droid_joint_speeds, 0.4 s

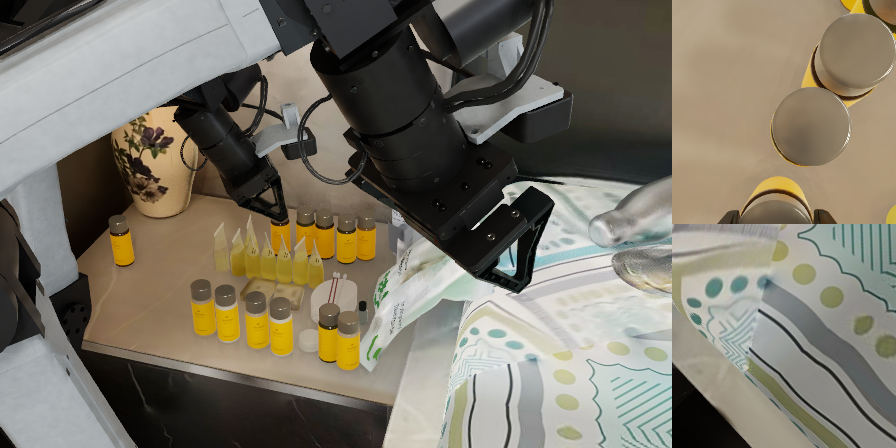R joints -12 76 99 -83 -7 -11, 276 -185 315, 51 2 -86, 3 -100 0, 98. L joints 31 95 59 -31 21 39, 344 290 75, 51 -12 -85, -21 -98 1, 23. Camera -34 -539 615, 42 74 -53, 87 -49 0

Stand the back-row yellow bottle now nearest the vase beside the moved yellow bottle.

[0.00, 0.00, 0.00, 0.00, 0.00, 0.00, 0.00, -0.02, -0.13, 0.21, -0.28, -0.05, -0.10, 0.87]
